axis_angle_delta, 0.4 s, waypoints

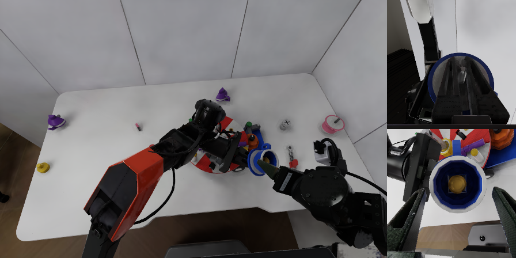R 216 -137 248, 74 24 -63, -13 -87 -48, 66. L 245 -114 199, -49 -86 -16, 86 -50 6, 8. Camera 73 61 688, 51 -5 -86, -9 -100 0

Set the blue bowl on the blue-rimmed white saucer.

right position: -1.1 -0.2 1.1; rotation: 0.58 -0.16 0.80 1.0; gripper: 6.7
left gripper: 0.0
